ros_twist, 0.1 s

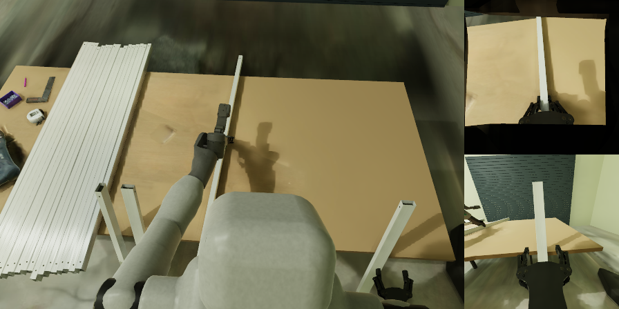R 208 -420 57, 99 2 12, 2 -100 0, 71. L 686 134 26, 68 -4 -73, -6 -100 0, 18. Camera -69 36 1072, 54 5 -84, 9 -100 0

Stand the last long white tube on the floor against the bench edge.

right_twist: {linear: {x: 0.000, y: 0.000, z: 0.000}, angular: {x: 0.00, y: 0.00, z: 0.00}}
right_gripper: {position: 0.072}
left_twist: {linear: {x: -0.085, y: 0.041, z: 0.040}, angular: {x: 0.00, y: 0.00, z: 0.00}}
left_gripper: {position: 0.000}
